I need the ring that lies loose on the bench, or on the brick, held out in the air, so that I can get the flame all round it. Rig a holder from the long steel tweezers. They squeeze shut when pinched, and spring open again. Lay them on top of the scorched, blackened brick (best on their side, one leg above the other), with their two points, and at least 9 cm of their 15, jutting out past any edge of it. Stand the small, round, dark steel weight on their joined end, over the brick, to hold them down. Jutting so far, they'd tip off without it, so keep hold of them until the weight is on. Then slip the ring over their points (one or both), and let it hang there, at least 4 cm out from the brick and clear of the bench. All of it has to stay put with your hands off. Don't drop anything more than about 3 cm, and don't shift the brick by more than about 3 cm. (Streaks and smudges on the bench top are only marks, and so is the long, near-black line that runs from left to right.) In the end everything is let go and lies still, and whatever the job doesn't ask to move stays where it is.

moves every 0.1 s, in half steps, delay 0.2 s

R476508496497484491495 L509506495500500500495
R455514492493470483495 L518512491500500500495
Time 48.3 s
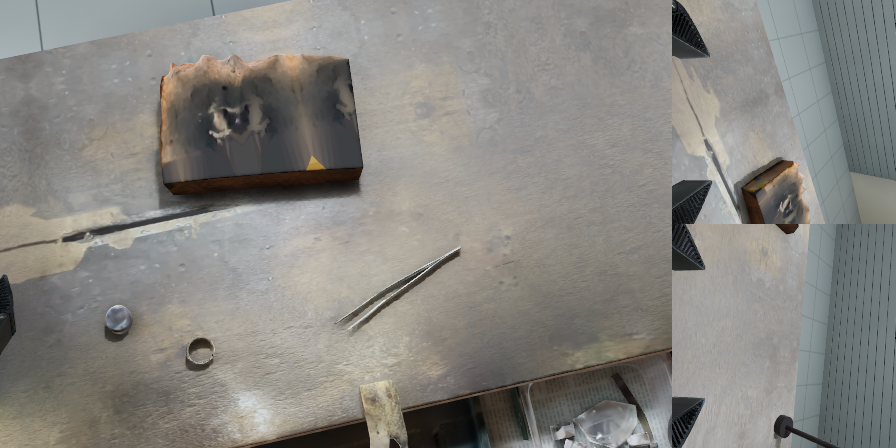C574 R581706316474560576594499533103e581693194 L416708304516560578598499480103e436696186

R431526486488456474488 L529520485498502500489
R418530483489446470490 L531524483498502500491e507486463
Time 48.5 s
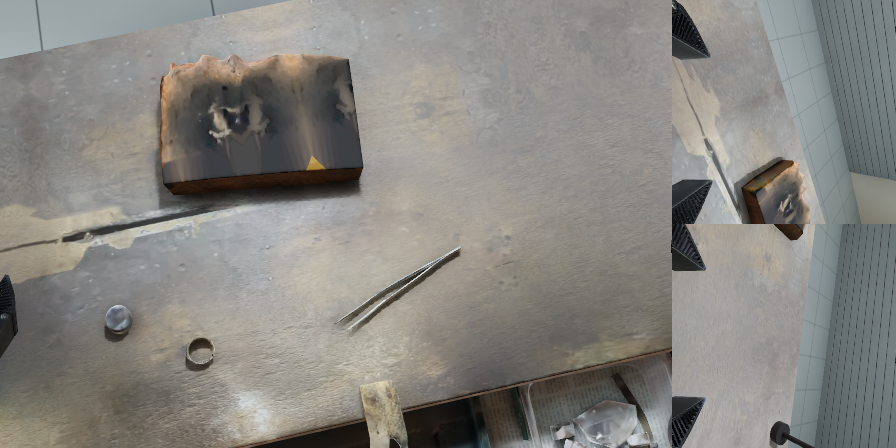C574 R579706316472561574592495539102e584692194 L417709304516560579598500480102e437696185

R412532480487442469485 L534524482498502500488e503482458
R414534481487444469489 L534526478496502501492
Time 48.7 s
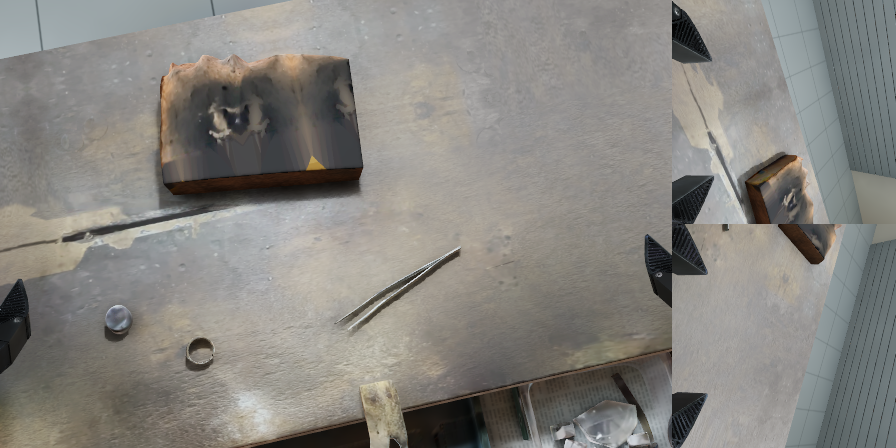C574 R571709315466567566583488554096e594688196 L420711303516560578598499480096e439695182

R414530483487442467486 L536526480496502501488
R414528483487442467490 L536526480496502499491
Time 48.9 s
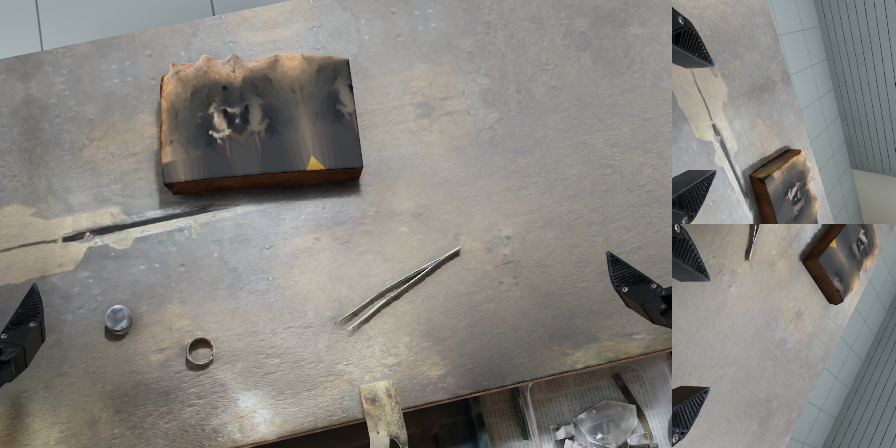C574 R563712312462574556569483570087e604683201 L423713301517560578598500480089e440693178

R417526487489442468486 L536524480498502500488e499476459
R419524490489442468490 L536524480498500500491e489472457
